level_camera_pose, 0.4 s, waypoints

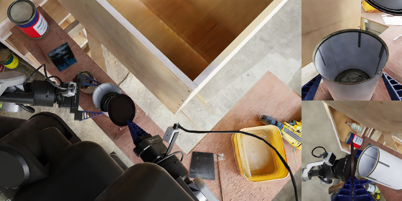R -65 777 99, -58 11 81, 47 86 22, 4. L -179 881 194, 94 34 -2, -2 0 -100, 99. Camera 985, 0 98 21, 100 0 0
R484694275442511581547586522004 L455720298594534498498500400099

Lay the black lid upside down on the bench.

R490695268438511577573545552000 L455720299594534497497500400088
